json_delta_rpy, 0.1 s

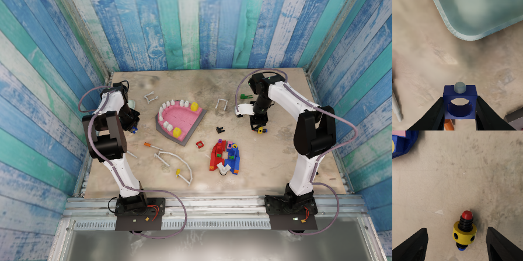R 342 -183 93, -4 8 -100, 100 -5 -4, 53. L 343 371 58, 0 0 -100, 86 -51 0, 28. Camera -176 59 924, 50 1 -86, -1 -100 -2

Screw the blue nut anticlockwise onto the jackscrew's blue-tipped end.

{"right": {"position": {"x": 0.0, "y": -8.6, "z": -1.9}, "rotation": {"roll": 0.2, "pitch": 0.0, "yaw": -1.1}}, "left": {"grip": 0.19}}
